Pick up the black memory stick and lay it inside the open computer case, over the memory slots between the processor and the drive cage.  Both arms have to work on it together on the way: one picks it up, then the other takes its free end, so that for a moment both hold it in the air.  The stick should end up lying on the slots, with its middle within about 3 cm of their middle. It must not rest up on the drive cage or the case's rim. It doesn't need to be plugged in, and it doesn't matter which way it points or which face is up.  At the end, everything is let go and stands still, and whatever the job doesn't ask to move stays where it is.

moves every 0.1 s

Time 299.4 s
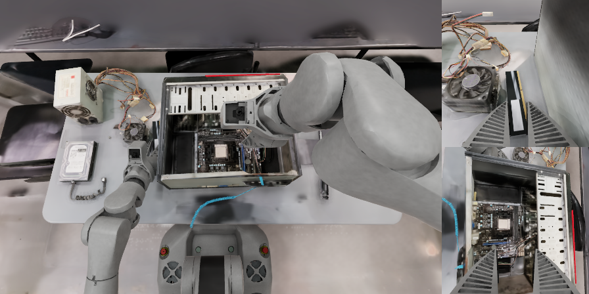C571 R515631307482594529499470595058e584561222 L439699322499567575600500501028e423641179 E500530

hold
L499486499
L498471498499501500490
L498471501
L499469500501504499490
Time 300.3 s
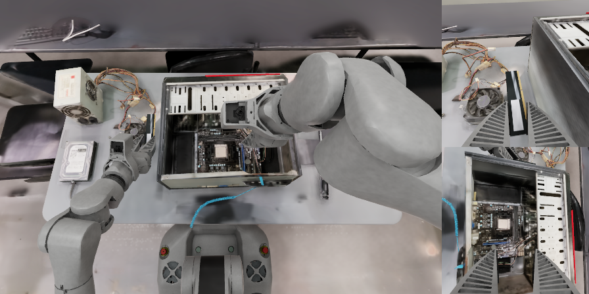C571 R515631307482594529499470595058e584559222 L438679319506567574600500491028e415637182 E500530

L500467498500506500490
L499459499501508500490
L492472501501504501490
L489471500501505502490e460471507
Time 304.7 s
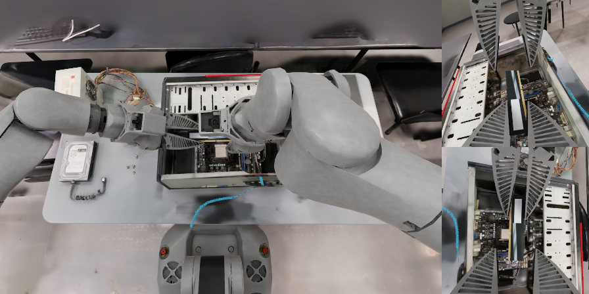C571 R505636305482594528496471596058e578559225 L487643307573567513491529405028e395576215 E500530

hold
hold
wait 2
R497508502
R495514504501501500500
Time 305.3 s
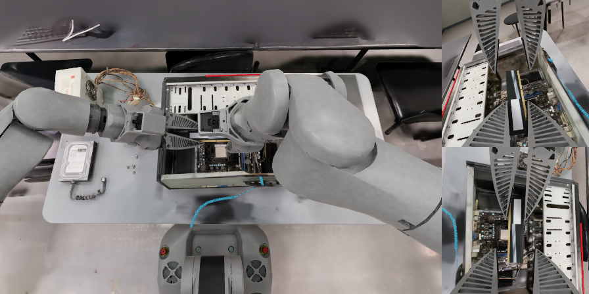C571 R504638306482594528497471596058e578560225 L487643307573567513491529405028e395576215 E500530

R496514503
R497512502
R497510502
R496508502
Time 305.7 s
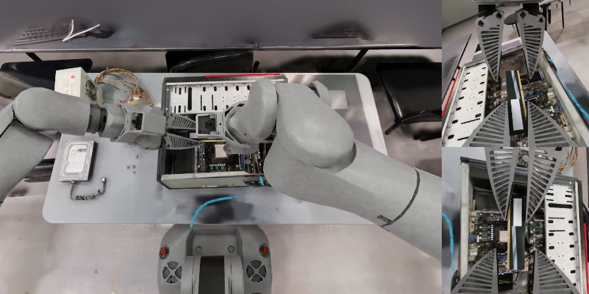C571 R503642307482594529498471596058e576563226 L487643307573567513491529405028e395576215 E500530

R497507502
R497506502501499500500
R498505502
R498504502
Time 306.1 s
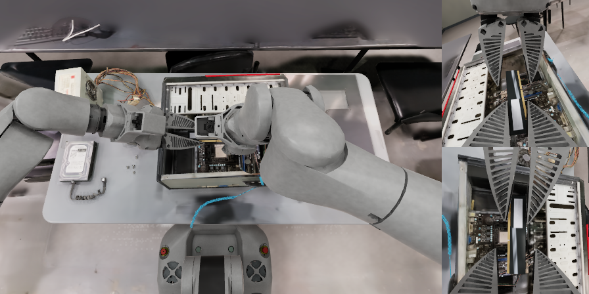C571 R502645307482594529498470595058e576564226 L487643307573567513491529405028e395576215 E500530

R498504502
R499504502
R499503502501500499460
R500501502501500499460
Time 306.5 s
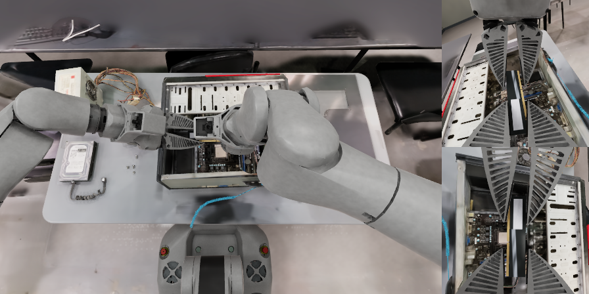C571 R502646308483594530498470595033e575565226 L487643307573567513491529405028e395576215 E500530

R500500501500500500464
R500500500500500500472
R501500500500500500472
R501500500500499500472
R500500500
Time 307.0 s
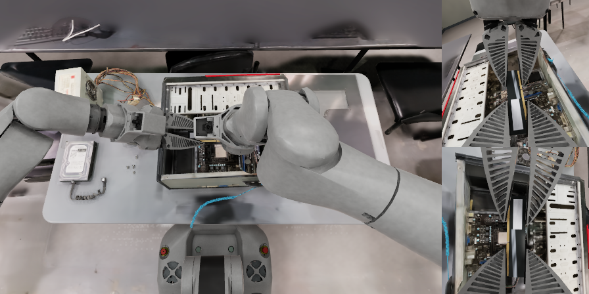C571 R502646308483594530498470595029e575565226 L487643307574566513491529405028e395576215 E500530

hold
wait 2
L500500500500500500532
L500501500500500500532
L500501500500500500527
